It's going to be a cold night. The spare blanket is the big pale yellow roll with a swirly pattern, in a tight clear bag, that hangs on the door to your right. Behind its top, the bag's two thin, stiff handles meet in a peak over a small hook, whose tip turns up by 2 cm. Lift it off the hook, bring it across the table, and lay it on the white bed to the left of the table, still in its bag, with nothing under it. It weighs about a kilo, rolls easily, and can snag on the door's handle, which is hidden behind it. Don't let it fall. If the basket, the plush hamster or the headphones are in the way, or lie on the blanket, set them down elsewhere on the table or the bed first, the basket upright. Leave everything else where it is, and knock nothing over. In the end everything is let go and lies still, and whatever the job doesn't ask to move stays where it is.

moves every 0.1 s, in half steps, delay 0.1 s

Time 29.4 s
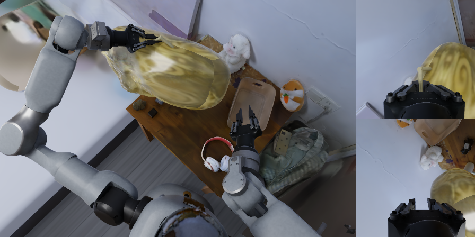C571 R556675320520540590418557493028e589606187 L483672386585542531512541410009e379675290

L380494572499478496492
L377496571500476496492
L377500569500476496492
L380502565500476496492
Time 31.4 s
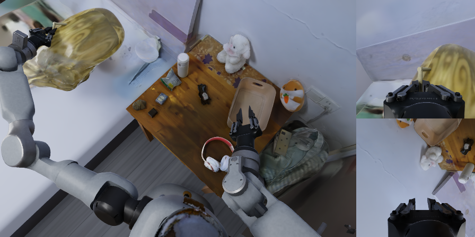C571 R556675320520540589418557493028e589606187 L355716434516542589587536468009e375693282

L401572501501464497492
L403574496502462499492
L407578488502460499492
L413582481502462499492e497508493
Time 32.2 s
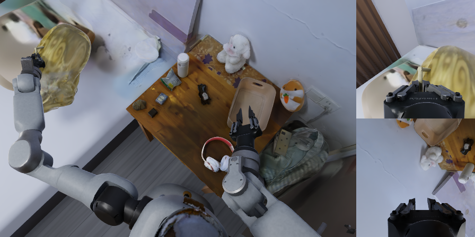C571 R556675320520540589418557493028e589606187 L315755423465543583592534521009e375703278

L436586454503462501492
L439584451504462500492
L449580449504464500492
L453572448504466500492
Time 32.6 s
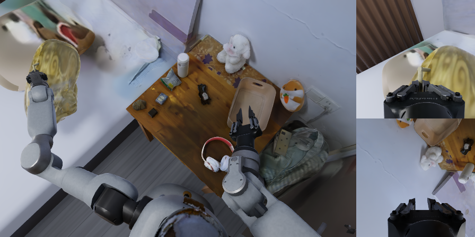C571 R556675320520540589418557493028e589606187 L303777411444544570583533546009e378714277

L459558452505470502492
L465548456503474503492
L471534466503480503492
L474524474503484503492
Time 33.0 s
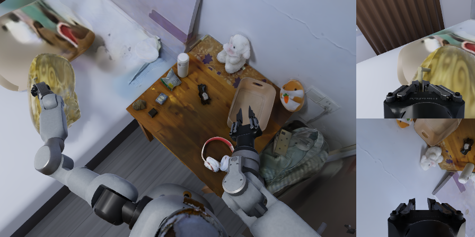C571 R556675320520540589418557493028e589606187 L296792399431544558572533561009e383724278

L481510484503488503492
L484502491503490503492
L490488502504496505492
L494482507
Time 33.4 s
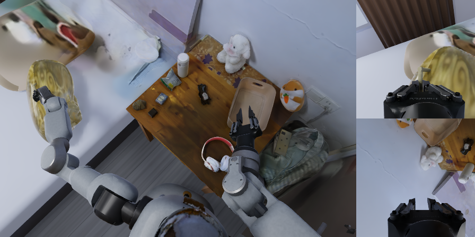C571 R556675320520540589418557493028e589606187 L294796396428544553568532566009e386728279

L496482506
L496484506
L494484507
L496484506
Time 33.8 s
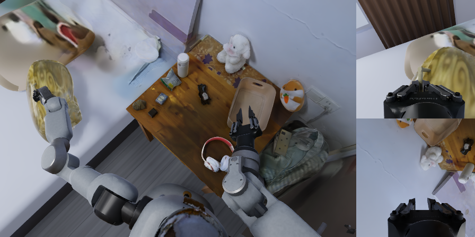C571 R556675320520540589418557493028e589606187 L294796396427543553568533566009e386728280

L496486506
L498488505
L500492504
L501498502
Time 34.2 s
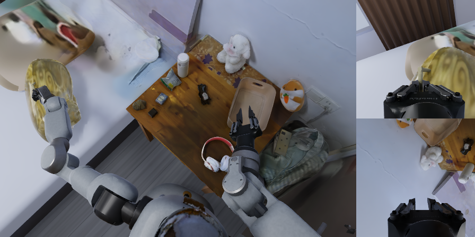C571 R556675320520540589418557493028e589606187 L293795396427542554567533566009e386728280

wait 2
L514512509
L529524519500502500492
L558530531494508500492
L572530536490512502492
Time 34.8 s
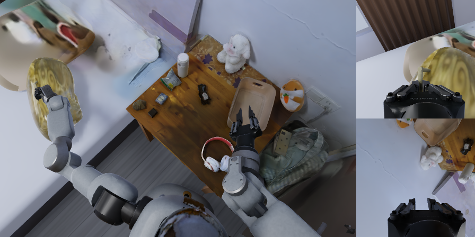C571 R556675320520540589418557493028e589606187 L297796399427541555568533565009e388729281

L583526540488516503492
L589530540488520503492
L590532537486522503492
L592534536486522503491
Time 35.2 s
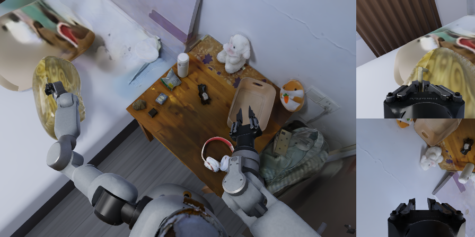C571 R556675320520540589418557493028e589606187 L311798407432542560573541555010e389730283

L592532536484524504491
L596534535484524504491
L599540532484526504491
L600544529483526505491
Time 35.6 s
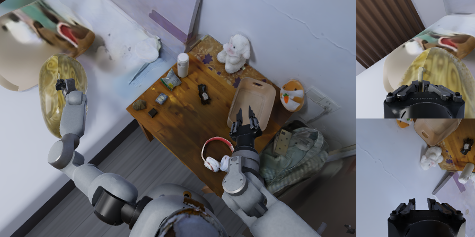C571 R556675320520540589418557493028e589606187 L328799417440543567578551537010e390730284

L600550525483524505491
L599552521485524506491
L599558516485524506491
L598560513485522506491
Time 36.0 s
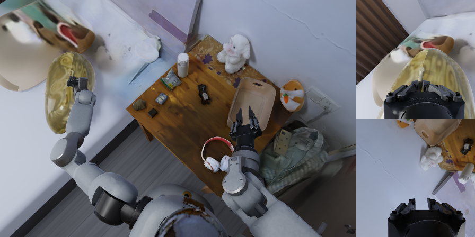C571 R556675320520540589418557493028e589606187 L342802423447544572578558522011e391731285

L597564506484520504490
L596566498484520504490
L595566486485518506490
L595566475486516508490e514526486
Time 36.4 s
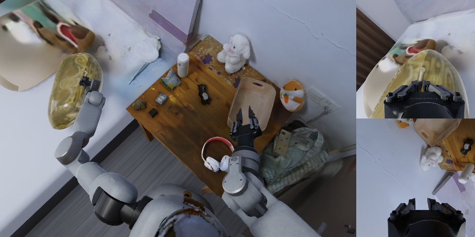C571 R556675320520540589418557493028e589606187 L360810426455546576576565506012e394733286

L597568468485516506490
L602572464484516504490
L594570460485516506490
L591568459488514507490
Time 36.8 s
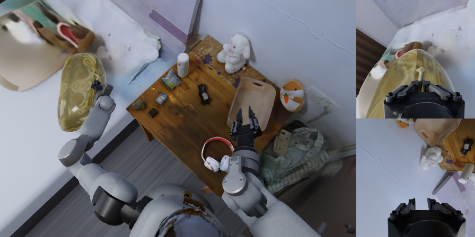C571 R556675320520540589418557493028e589606187 L375816423459548578572569495011e395736285

L573556467489512504490
L562546473490510502490
L538530481494504500491
L522524485
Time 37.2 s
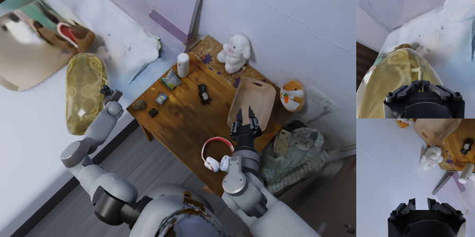C571 R556675320520540589418557493028e589606187 L386823418462550578568572487010e396738283

L514522488
L513522488
L512522487
L512522487
L511520489
L509518490
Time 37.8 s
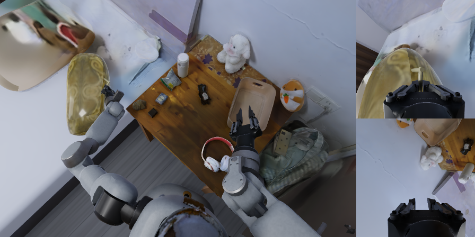C571 R556675320520540589418557493028e589606187 L387823418462550578568572487010e396739283

L505516491
L503514490
L504514490497500499536
L504514490497500499536
L508502477498502501530
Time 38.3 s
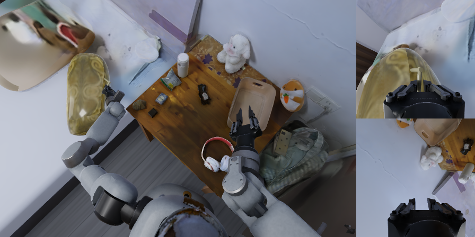C571 R556675320520540589418557493028e589606187 L388824418463551578569571486025e396739283

L509486468498500501511
L515470462
L524458458
L528450457505502502500
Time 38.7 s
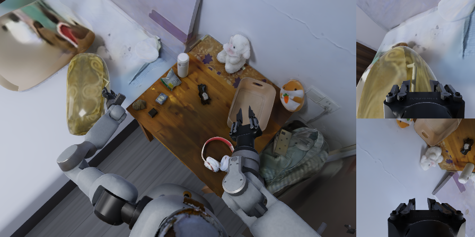C571 R556675320520540589418557493028e589606187 L390822411463552577569571485045e392737279

L530440462510502504500
L529432471514502507500e470470484
L528430478516502507500e475470491
L523442487513502506500
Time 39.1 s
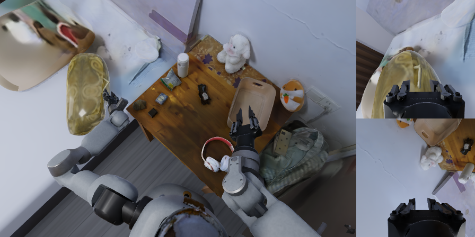C571 R556675320520540589418557493028e589606187 L396808403461543582565575492045e386732273

L518462486510500504500
L506476493506500504500
L501492497e493488505
L494496500e495488509
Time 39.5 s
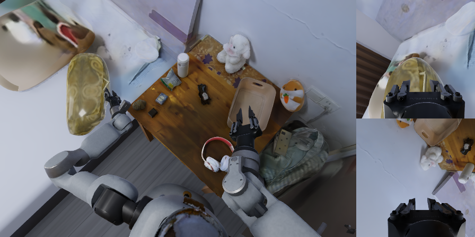C571 R556675320520540589418557493028e589606187 L399804401461539583564576494045e384731272

L497494503
L496496501
L496496501
L496496501
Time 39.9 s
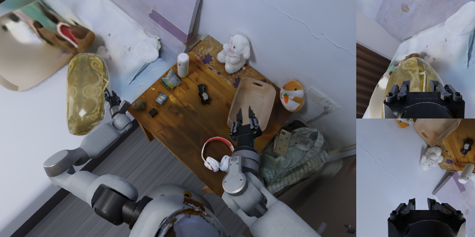C571 R556675320520540589418557493028e589606187 L399804401461539583564577494045e384730273

L496498501
hold
hold
hold
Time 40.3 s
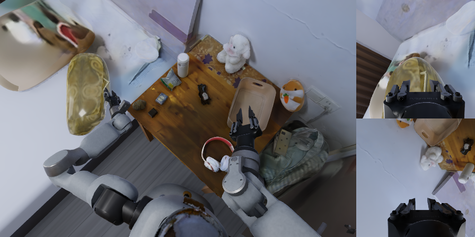C571 R556675320520540589418557493028e589606187 L398804401461539583564577494045e384729273

hold
hold
hold
hold
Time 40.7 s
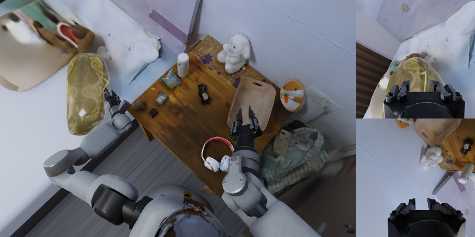C571 R556675320520540589418557493028e589606187 L398803401461539583564577495045e384729273

hold
hold
hold
hold
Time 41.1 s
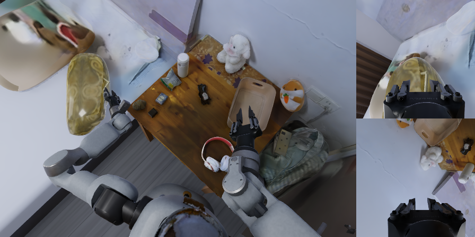C571 R556675320520540589418557493028e589606187 L398803401461539583564577495045e384729273

done
